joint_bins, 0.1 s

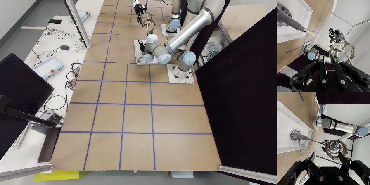R joints 81 -79 104 -46 -31 -267, 400 -66 294, -34 93 -18, -30 7 95, 87. L joints -61 -90 -123 -144 38 57, 319 155 292, -14 -99 -2, 51 -9 86, 27. Camera 454 1085 914, -2 -47 -88, -100 -1 3

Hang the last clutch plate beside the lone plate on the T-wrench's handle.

128 128 128 128 128 128 254 127 128 129 130 129 126 77
